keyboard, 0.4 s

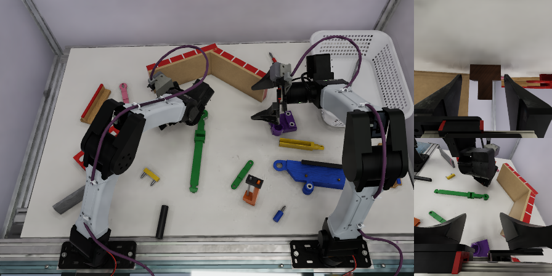R 109 788 567, -97 20 9, 6 -17 98, 88. L -167 900 619, -61 50 62, -70 2 -71, 70. Camera 929, -3 87 50, 100 3 0

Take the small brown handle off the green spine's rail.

-
